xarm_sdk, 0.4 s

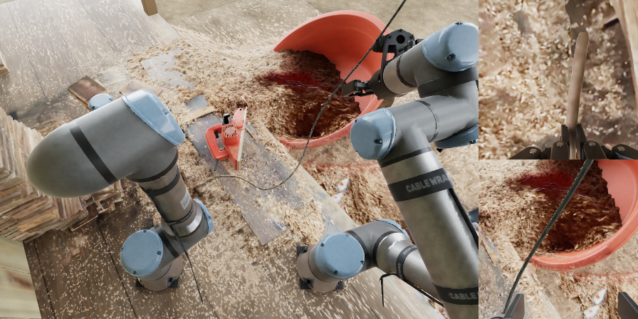R 375 -328 417, 52 0 -86, 0 -100 0, 88. L 408 433 26, -1 0 -100, -15 99 0, 10. Camera -150 14 926, 52 -1 -85, 1 -100 1
right.set_servo_cartesian([375.1, -328.0, 417.1, -180.0, -31.1, -0.1])
right.set_gripper_position(850)
left.set_servo_cartesian([407.6, 433.4, 26.4, 179.9, -0.3, -171.6])
left.set_gripper_position(101)

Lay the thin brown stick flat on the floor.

left.set_servo_cartesian([412.8, 432.9, -0.9, 179.9, -0.3, -171.8])
left.set_gripper_position(0)
